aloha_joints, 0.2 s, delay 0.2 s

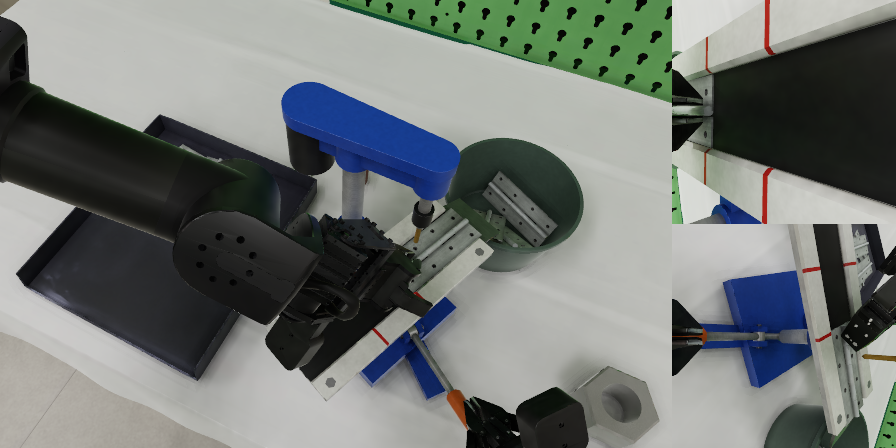R joints 12 -45 11 -123 -23 42 28, 409 -181 120, 49 59 -64, 77 -64 0, 0. L joints -87 21 -114 -94 -58 -10 -46, 527 -38 171, 60 -25 -76, 38 92 0, 7. Camera 216 -96 772, 46 23 -86, 45 -89 0
[-1.524, 0.375, -1.992, -1.645, -1.011, -0.170, -0.811, 0.07, 0.202, -0.781, 0.193, -2.146, -0.402, 0.728, 0.483, 0.00]

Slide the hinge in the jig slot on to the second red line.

[-1.512, 0.381, -1.978, -1.645, -1.018, -0.175, -0.815, 0.19, 0.207, -0.779, 0.196, -2.135, -0.396, 0.708, 0.484, 0.00]
